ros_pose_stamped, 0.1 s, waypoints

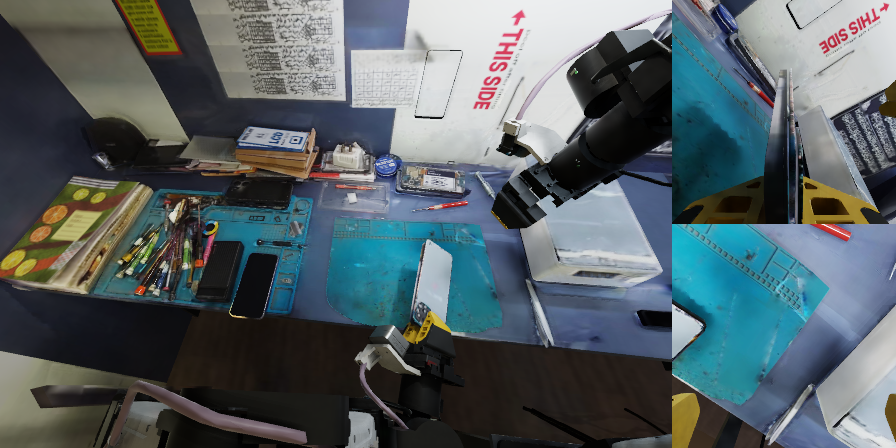R 356 -248 192, 16 12 -98, 60 -80 0, 93. L 187 -107 82, 98 -18 -1, -9 -53 84, 10. Camera 56 9 565, 53 9 -84, 10 -99 -5
right_pose: {position: {x: 0.3558, y: -0.2483, z: 0.1915}, orientation: {x: -0.943, y: -0.317, z: -0.094, w: 0.033}}
right_gripper: {position: 0.0933}
left_pose: {position: {x: 0.1873, y: -0.1072, z: 0.0817}, orientation: {x: 0.650, y: 0.283, z: 0.584, w: 0.394}}
left_gripper: {position: 0.0095}

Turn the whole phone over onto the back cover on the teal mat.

right_pose: {position: {x: 0.3557, y: -0.2485, z: 0.1914}, orientation: {x: -0.943, y: -0.316, z: -0.098, w: 0.034}}
right_gripper: {position: 0.0940}
left_pose: {position: {x: 0.1857, y: -0.1094, z: 0.0965}, orientation: {x: 0.690, y: 0.148, z: 0.653, w: 0.277}}
left_gripper: {position: 0.0000}
